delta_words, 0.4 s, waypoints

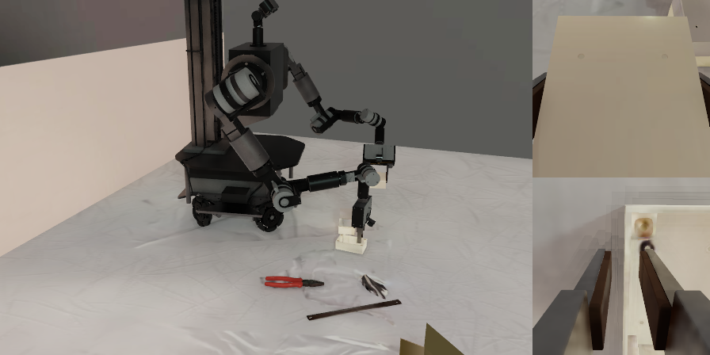R 374 916 1797, 0 100 0, -40 0 -92, 14. L 498 771 2092, -13 71 -70, -98 0 18, 67. Base. Camera 947, 0 34 94, 100 0 0

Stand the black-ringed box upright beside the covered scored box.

R left 2 up 8 tipaway 0 close 14 L up 1 tipaway 0 close 15 B500500500
